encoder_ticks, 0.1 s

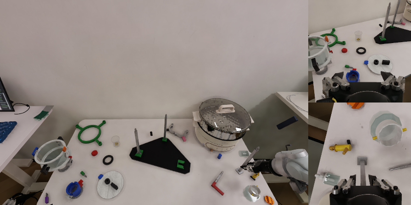R joints 8 10 -76 83 -108 21 15, 481 -478 67, 46 20 -87, -40 92 0, 31. L joints 137 -55 -84 -125 -40 19 38, 269 409 223, 70 -30 -65, -39 -92 0, 90. Camera 100 -9 833, 76 2 -65, 2 -100 -1
2135,2165,1187,2994,819,2292,2222,31,3602,1424,1090,625,1589,2259,2480,90

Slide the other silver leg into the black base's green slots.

2127,2179,1183,2982,824,2284,2218,32,3602,1424,1090,625,1589,2259,2480,90
